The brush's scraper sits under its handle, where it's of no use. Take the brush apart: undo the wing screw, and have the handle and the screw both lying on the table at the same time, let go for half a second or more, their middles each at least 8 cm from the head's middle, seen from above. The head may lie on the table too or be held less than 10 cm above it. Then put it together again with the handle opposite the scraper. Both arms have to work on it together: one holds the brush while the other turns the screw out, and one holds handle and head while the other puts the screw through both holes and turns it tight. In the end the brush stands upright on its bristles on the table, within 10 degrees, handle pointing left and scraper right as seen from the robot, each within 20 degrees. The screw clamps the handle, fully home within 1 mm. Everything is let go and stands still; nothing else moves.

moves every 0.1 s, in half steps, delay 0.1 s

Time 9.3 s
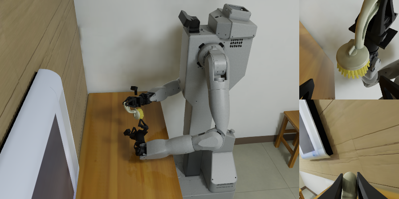C534 R459762619432472432427532560019e579788726 L479794610487475596553417485089e590776551

L487500507514514497500e447488489
L489500507506506501500e471490487
L492494495
L493496487
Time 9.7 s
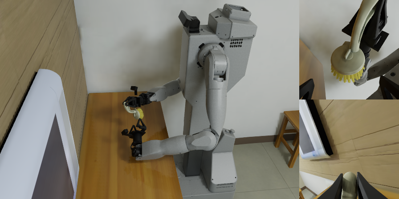C534 R459762619432472432427532560019e579788726 L478794612495466594551418473089e582775550

L499502494
hold
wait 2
L500492522500500498500
L498484544
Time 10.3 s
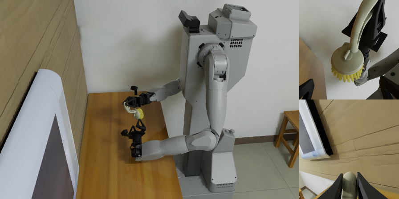C534 R459762619432472432426532560019e579788726 L478794611494467594551418474089e582775549

L500476558500500496500
L501474566e503506508
L505478565504502496500e499504506
L502478559
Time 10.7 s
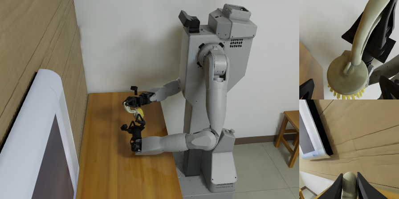C534 R459762619432472432426532560019e579788726 L477790621493467594549417474089e583776552

L497480528502500500460
L499486512504500500460
L500496504502500498460
L500498504502500498460
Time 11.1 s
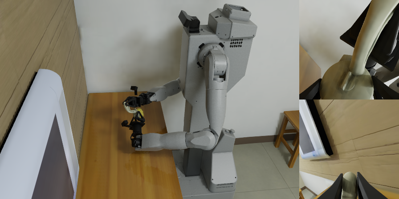C534 R459762619432472432426532560019e579788726 L477788627494467594549417474066e583777553

L500496504502500498460
L500496504502500498460
R498500500500500500531 L500496502
R500500500500500500531
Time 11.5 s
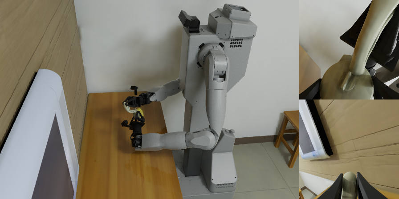C534 R459762619432472432426532560021e579788726 L477788627494467594549417474066e583777553

R500502500500500500526
R500502500500500500506
hold
hold
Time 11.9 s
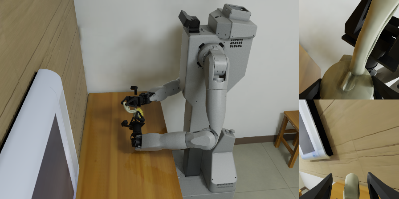C534 R459762619433471432426532560048e579788726 L477788627493467594548416474066e582777553

hold
R518496522 L499508494495502510490
R534492546 L499518490490504519490
R548502557504500496500 L495528485481506528490
R550516557509500495500 L490528477479508532490e457474465
R549530535515500491500 L489528473478508534490e455472463
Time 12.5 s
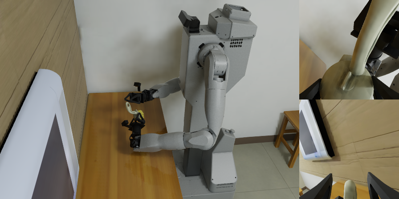C534 R466760628433472431426530560048e585786734 L478793626503475597561423478066e578775550

R546538521521500488500 L485526468478506534490
R539540510523500488500 L489528471478508534490
R538538504523500490500 L492532475478508534490
R534540501523502490500 L492532477478508534490
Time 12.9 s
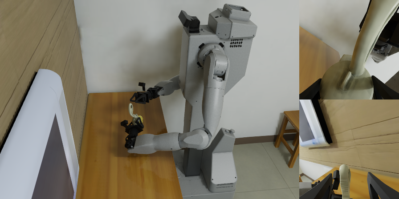C534 R473765631431485429428527564048e591783742 L477798622511488599575436484066e571771546

R534542499523502488500 L492530477479508532490
R534540497523500488500 L490530475479508532490e473472471
R532538497523500488500 L490530475478508534490e473470469
R530540499523502490500 L489530469478508536490
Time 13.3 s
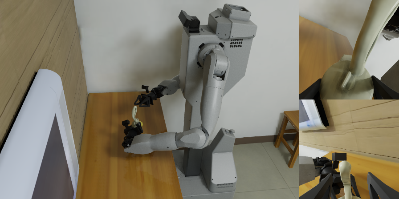C534 R479773630430503428430521568048e594782745 L477805619519505598587452486066e567768543

R530540497523502490500 L485530468478508536490
R532540497523500488500 L491532473478508534490
R530540497523502488500 L492534477479508532490
R528538499523502490500 L494538475479508532490
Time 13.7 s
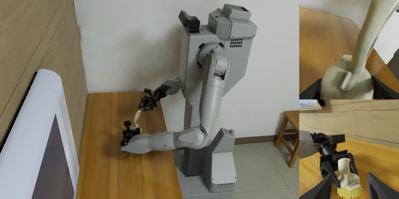C534 R485781629431519431432515572048e596781747 L475812613521524595595472486066e564764539

R531538495521500490500 L492534477480508534490e494480475
R531538495521500490500 L492536477480508534490e496482478
R516524498513502493500e489498509 L494520481488504521490e499488486
R506508501e474496521 L495504489495500508490e501496494
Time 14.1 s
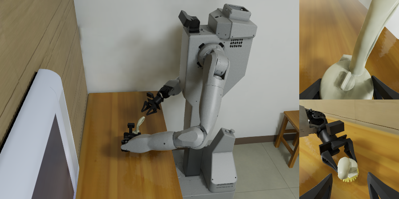C534 R491789628432534435433508574048e597781747 L475820610520541589598491482066e563762536

R508514501510500497500 L495516489492504515490
R499512508512502499500e476496514 L495516493492504515490e498496496
R502506502e474496517 L497508494495502506490e498496496
R511516495509500495500 L496512496
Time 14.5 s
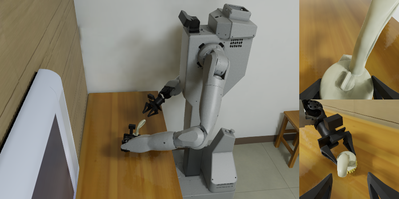C534 R493792627433539437434506575048e593780750 L474823608518546587598498481066e564761536

R502514502508500497500e479498510 L494512495e498502504
R500506502e472494517 L496508496e500502502
Re464492522 Le502500500
R499512506510502499500 L500512502498500504490
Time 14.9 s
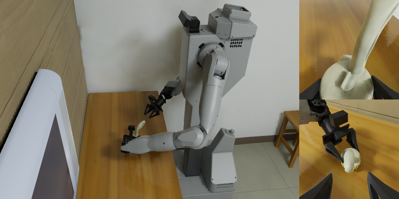C534 R495793626434542438433506574048e589780751 L474824607517546587598497482066e563761536

R500510502508502499500e477498508 L500512502e500502504
R506512497506500497500 L500516502
R501514492506500499500 L500516502
R490516495506502499500 L500514502
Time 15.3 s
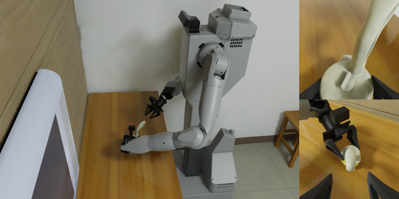C534 R496795626434546440434503575048e585780753 L474825607518547587598498481066e563762536

R491516493 L500510500
R495510489502500498500 L498510500
R495510489504500498500 L498510500
R493512491 L500510500
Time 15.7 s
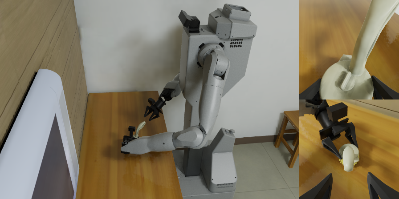C534 R495798625435548442434501575048e584780751 L473827608517547587598498481066e563762537

R493510491504502498500 L500508502
R496506496 L500506500
R498500496 L498504500
hold
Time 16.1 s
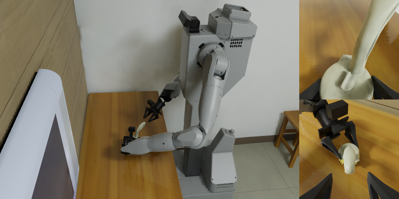C534 R494800624435550443434500575048e583781749 L474828608517547587598498481066e563763537

hold
hold
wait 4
R487512489502498498500
R474522477507496495500
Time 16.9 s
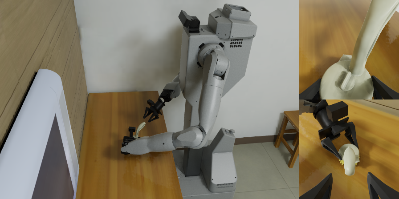C534 R494800624435550443435500576048e582782748 L473828608517547587598499481066e563763538

R468520475507498495494
R470510475503498494494
R480510480503498494494
R486512484
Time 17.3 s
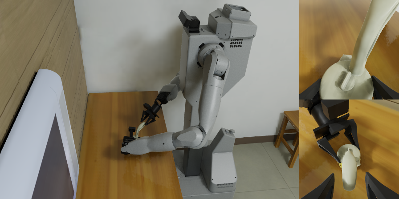C534 R489804620438555445433499574042e578783743 L473828608517547587598499481066e563763538

R491508493500498498460e480500498
R496502498500498498460e485498505
R498498500500500500475
R500500502500500500479
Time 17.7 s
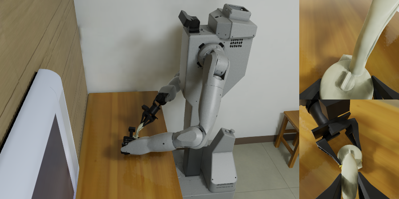C534 R487806618439557445433500574022e575784741 L473828608517547587598499481066e563763538

R500500500500500500479
R502500502500500500479
L502500500500502500514
L502500500500502500513
L500502500500500500512
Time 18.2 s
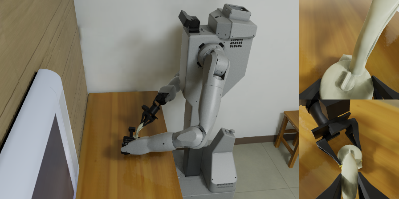C534 R487806618439557445433500574022e575784741 L473828608517547587598499481071e563763538

hold
hold
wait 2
L499474494498504502500
L499454490498506502500
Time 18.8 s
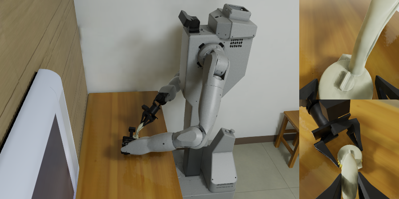C534 R487805618439557445433500574022e575784741 L474828608517547587598499481077e562762537

L497444488498506502500
L491456485498504502500
Re487496509 L497470492494516503493
Re485496509 L500476500489530507493
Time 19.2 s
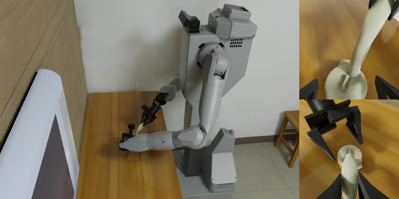C534 R487805618439557445433500574022e575784741 L474821606522549584597499476076e561760535

L495478506487536509490
R496502502 L489476511489534509494
L489480513489534509489
L493486509487536509492e441470502
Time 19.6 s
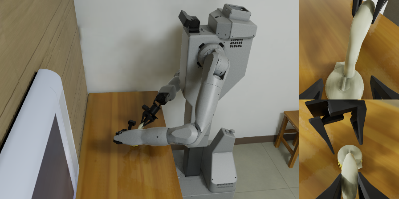C534 R487806618439557445433500574022e573783742 L475817606539557572588500453062e554757536

L493496505494524503463e450468499
Re485496509 L490500499498514500467
Re485496511 L484502494502508500481
L492508499502508498500
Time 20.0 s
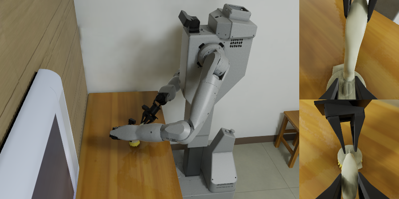C534 R487806618439557445433500574022e572783743 L475818607549561562579499439021e546754537

L497506506502506496500e472478497
L501502510e479476492
L490492499
L483484492
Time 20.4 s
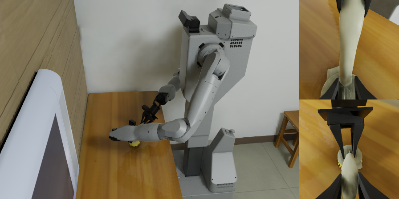C534 R487806618439557445432500574022e571783743 L476821608554559560576497435021e542752538

L493492493
L500498496
hold
hold
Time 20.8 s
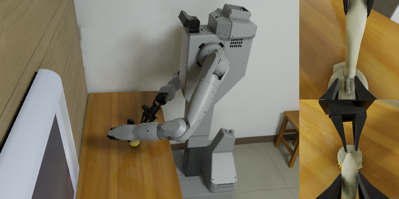C534 R487806618439557445433500574022e571783743 L474819607552560561577498436021e541751538

hold
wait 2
L502506502504498498494
L502512500508496497494
L502518500508494497493
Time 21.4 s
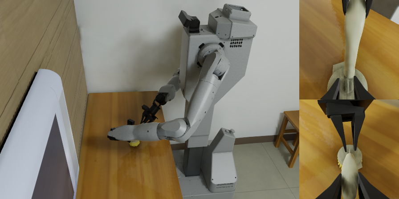C534 R487806618439557445433500574022e571783743 L474819607552559562577499436017e541751537

L502518502507496495500e488490499
L499512506506498497500e480484498
L492508497502498498500
L490508497502498498500
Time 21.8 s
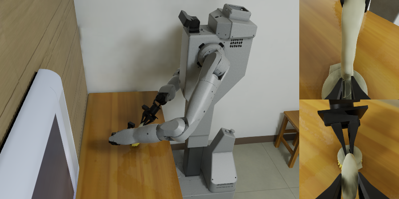C534 R487806618439557445433500574022e571783743 L475822607552553567579500439012e540750537

L496510500
L500508504500498500488e488490499
L500506504500498500488e490488495
L502506498
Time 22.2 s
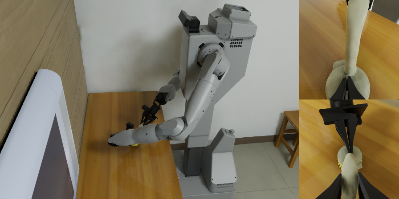C534 R487806618439557445433499574022e571783743 L474823607551551569580501441003e539749538

L502506500
L502506500
L502506500
L502506500
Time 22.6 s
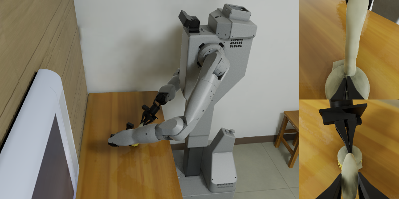C534 R487806618439557445433499574022e571783743 L474823607551551569580501440002e539749537

L502506500
L502506500
L502504500
L502504500
L502504500
L502504500
L502504500
L502504500
L502504500
L502504500
L502504500
L502504500
L502512500500494500498
L502518500500488500498
L500516500500472500498
L502516500498460500498
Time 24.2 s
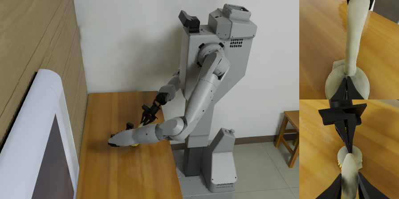C534 R487806618439557445433499574022e571783743 L473823608548551572583501444002e540749536

L508516499498456500498e555492453
R504502496 L511516495498458498498
R504502496 L509516493498458498498
R504502498 L511516493496458498498
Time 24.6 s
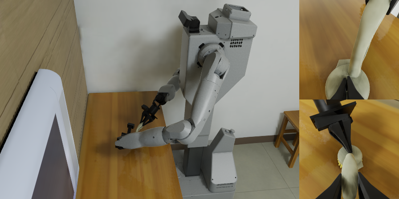C534 R486806619438557446433499574022e571783744 L472823608525550583595502470002e549747528

R504502498 L511516493496458498498
R504502498 L509516493498458498498
L509516493498458496498
L509516493498456496498
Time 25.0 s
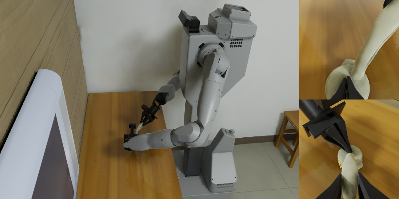C534 R486806619438557446433499574022e571783744 L472823608501550587600502498002e560746522

L509516495496456496498
L509516493496456496498
L509516493496458496498
L509516493498458496498e555508492
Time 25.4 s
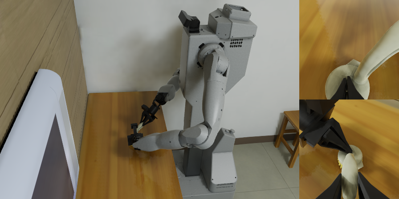C534 R486806619438557446433499575022e571783744 L471823608476549584596502527002e570745518

L509516493499458494498e553510495
L509518495499454494498
L511518493497456494498
L511516493497458494498
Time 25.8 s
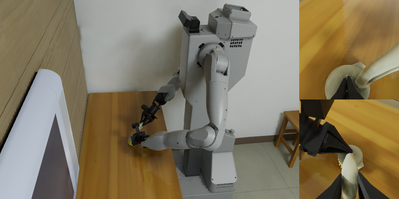C534 R486806619438557446433499575022e571783744 L471823608453549574585501553002e578746517

L511506493499462494498
L511498493499468494498
L511490493501474494498
L508482497501478494498
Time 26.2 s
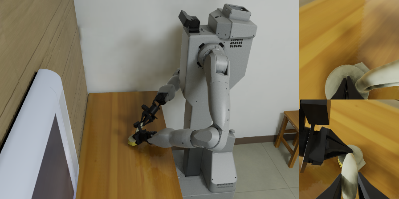C534 R486806619439557445433499574022e571783744 L471823608437550559569501573002e584747517

R496500502 L504476500502488496498
R493500505 L502474502
R491498505 L496478500
R491498505 L494484499
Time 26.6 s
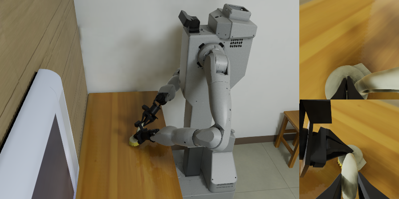C534 R487806618440557444432500574022e571783744 L473821607433552553563501578002e586747516

R491500505 L496488500
R496500504 L496488500
R496498502 L494488499
L496492500
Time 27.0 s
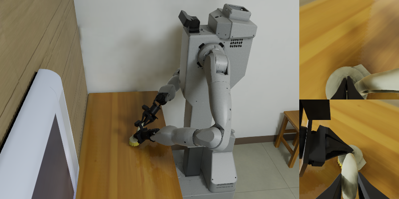C534 R487806618440557444432500574022e571783744 L473820607433552553563500578002e586746516

L498496500
hold
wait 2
L500472500
L500448500
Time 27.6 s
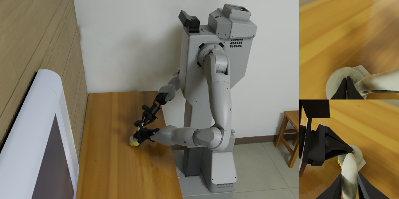C534 R487806618439557444432500574022e571783744 L473819607433552553562499578002e586746515

R484494514495508508490 L494454499500502502498
R471486531493518513490 L490478497498504502498
R461500544492524517490 L482500498498508500498
R465518545492524517490 L475506506500514500498
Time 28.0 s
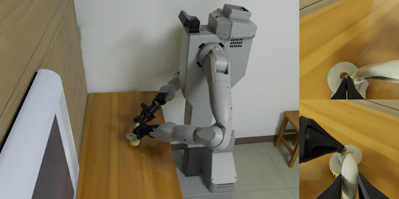C534 R482803621431550448439498579022e573783744 L472811608435551556564499576002e585743514

R463528546492524517490 L457512506498516500498
R463532546494526516490 L448512513498522502498
R460530542492526517490 L434514519498528502498
R462532538492524517490 L424516520500530502498
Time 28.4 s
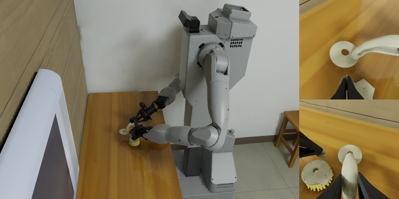C534 R473807631416537460455496589022e577783744 L466814609445552565575498566002e579745516

R480522518495514510490 L440506512500518504498
R480526514495514510490 L440506514500520504498
R468526521492520517490 L444518520500530502498e435528546
R476524516495516512490 L449522511496518502498e450526541
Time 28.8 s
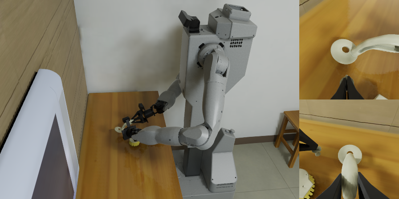C534 R467811636408526470468496595022e579784741 L456817612459552575587498549002e567749522

R481530512495514510490 L448516519500516504498
R470532515490520515490e520514446 L460530522502528500498
R468538515493520513490e521516436 L457546506498520500498
R481536508493516507490 L469536509500512502498
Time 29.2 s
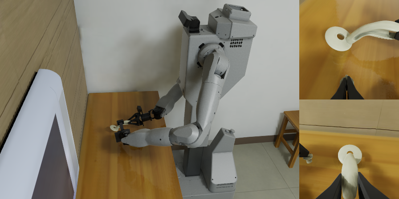C534 R459818642402514484484498599022e581786732 L445824614471553580594499535002e556753531

R494526497495510508490 L491526513500510502498
R487520505497510508490 L498532504498506500498
R492510503498506504490e520506466 L500524502498506500498
R494500501e525504472 L500520500
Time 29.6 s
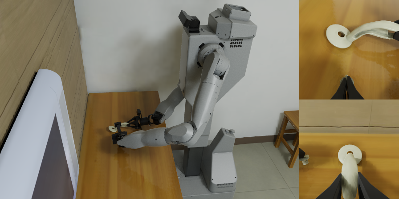C534 R458823642401510489489499599022e582788726 L445828615475552582596499530002e551755535

L498510504
R513506489 L498504504
R507502495500498498528 L498502502500502502516
R502500498500498500528 L498504500500502502516
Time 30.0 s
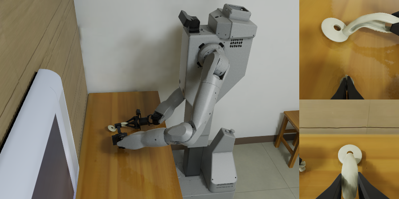C534 R457822642401510490490500600023e585788722 L445829615476552582596499528003e551756536

R500500500500498500524 L498502502500500500513
R500502500500500500506
hold
hold
